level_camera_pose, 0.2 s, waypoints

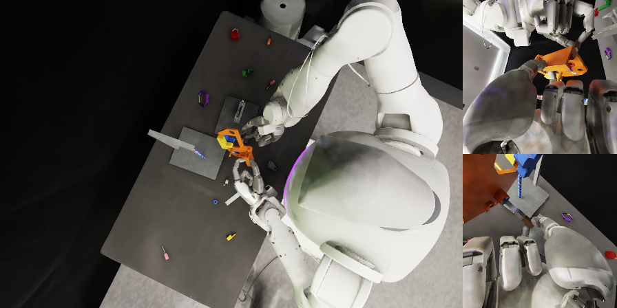R 50 950 166, -86 44 -27, -51 -73 46, 12, tips -48 -77 196, -46 -95 195, -29 -70 100, -9 -76 95, 8 -85 85. L 57 891 62, 12 -14 98, -93 34 16, 14, tips -43 86 191, -41 107 191, -23 78 97, -4 79 90, 17 85 83. Camera 1089, 0 100 9, 100 0 0
R512738292414544473449427546012t500500500i500500500m500500500r500500500l500500500 L514723266512486598407534516014t500500500i500500500m500500500r500500500l500500500

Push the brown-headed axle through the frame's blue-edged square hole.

R512737291414544473449427545000 L514723266512486598407534516000
